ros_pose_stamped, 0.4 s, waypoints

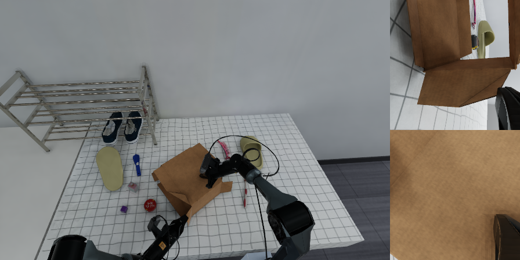R 350 -66 145, 20 60 -77, 93 -35 -3, 0. L 176 18 123, 74 -58 -35, 15 -36 92, 0. Camera -73 -9 926, 67 -3 -74, -4 -100 1
right_pose: {position: {x: 0.3504, y: -0.0662, z: 0.1455}, orientation: {x: -0.778, y: -0.531, z: -0.268, w: 0.202}}
right_gripper: {position: 0.0000}
left_pose: {position: {x: 0.1755, y: 0.0175, z: 0.1227}, orientation: {x: 0.769, y: 0.288, z: 0.299, w: 0.486}}
left_gripper: {position: 0.0000}

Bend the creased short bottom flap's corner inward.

right_pose: {position: {x: 0.3554, y: -0.0720, z: 0.1356}, orientation: {x: -0.785, y: -0.523, z: -0.271, w: 0.194}}
left_pose: {position: {x: 0.1889, y: 0.0287, z: 0.1077}, orientation: {x: 0.775, y: 0.289, z: 0.287, w: 0.483}}
